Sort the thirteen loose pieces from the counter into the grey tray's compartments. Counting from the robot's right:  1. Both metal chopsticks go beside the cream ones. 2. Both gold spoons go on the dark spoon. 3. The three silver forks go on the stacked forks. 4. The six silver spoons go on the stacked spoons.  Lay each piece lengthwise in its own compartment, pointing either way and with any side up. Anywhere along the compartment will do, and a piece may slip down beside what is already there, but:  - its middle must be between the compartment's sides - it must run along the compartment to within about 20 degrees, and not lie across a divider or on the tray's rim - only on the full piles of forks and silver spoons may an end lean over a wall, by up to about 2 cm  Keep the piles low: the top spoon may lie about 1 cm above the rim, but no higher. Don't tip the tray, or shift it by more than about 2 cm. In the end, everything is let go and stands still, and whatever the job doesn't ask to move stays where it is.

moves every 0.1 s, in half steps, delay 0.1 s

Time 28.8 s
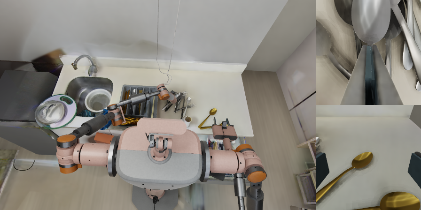C561 R613792386507535594600498493078e614768233 L531812435532592522573491432000e437742377

L502496500
hold
hold
hold
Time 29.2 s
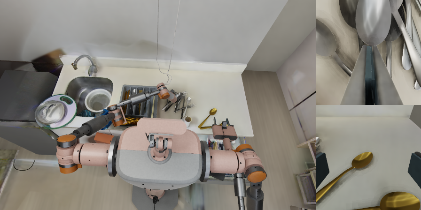C561 R613792386507535594600498493078e614768233 L531811436532592522573491432000e437742377

hold
L498508492500502506514
L498516484500504512512
L498510490500504508500
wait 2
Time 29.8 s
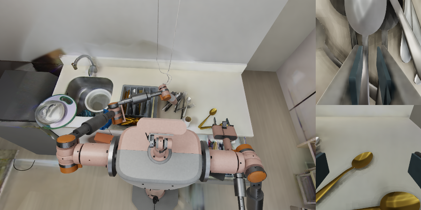C561 R613792386507535594600498493078e614768233 L531813433527594520572494431013e438738378

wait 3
L498502504500502500500
L498504510500506500500
L500510506
L500516502
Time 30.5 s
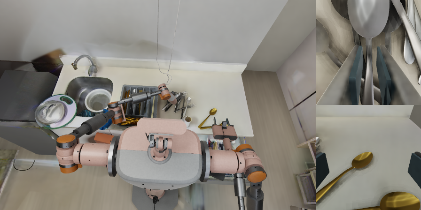C561 R613792386507535594600498493078e614768233 L530814434528594520570494429013e438738379

L500512500
L500506500
hold
hold
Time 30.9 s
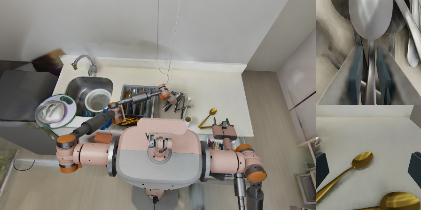C561 R613792386507535594600498493078e614768233 L530815434529594520570494429013e438738379

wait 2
L498478498
L496458496
L484466468500500502514e478534488
L472484440500502506514e468564474
L468496426500502506500
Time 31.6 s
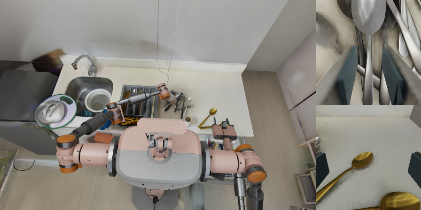C561 R613792386507535594600498493078e614768233 L528809431527594521570496428025e435741378

L466500426500500508500
L474516448500502506500e488554464
L486528470e504558454
L496520484
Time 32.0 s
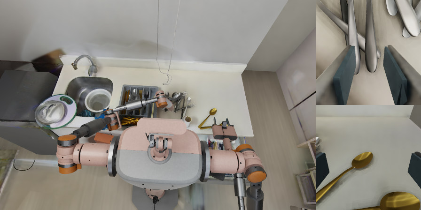C561 R613792386507535594600498493078e614768233 L522811418523595521569499428027e430751373

L500506492
hold
hold
hold
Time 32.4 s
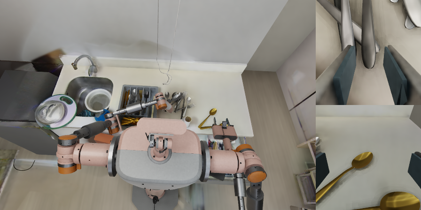C561 R613792386507535594600498493078e614768233 L521813416522595520569498428027e430755370

hold
L478502502494498508495
L456502502488498514495
L456506504488500512500e506502496
L466512504490500508500e508510488
L482510500494498504500
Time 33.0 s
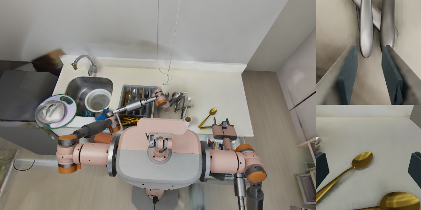C561 R613792386507535594600498493078e614768233 L514813418515598514570499428023e431754370

L496504498
hold
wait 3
L498514500
L496526500
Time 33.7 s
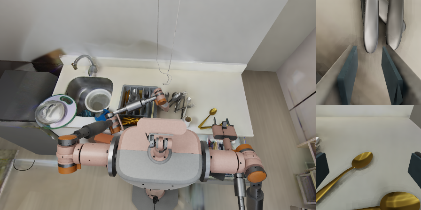C561 R613792386507535594600498493078e614768233 L513815417514598512570499428023e431755369

L500526500
L502522504
L508512508e518504490
L512504512e524500492
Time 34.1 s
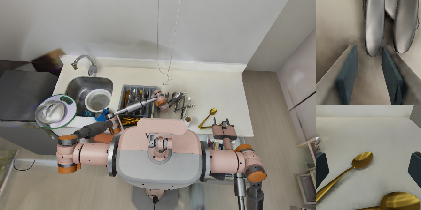C561 R613792386507535594600498493078e614768233 L512820418513598512570499428023e432756368

L510500508
L504500502
hold
hold
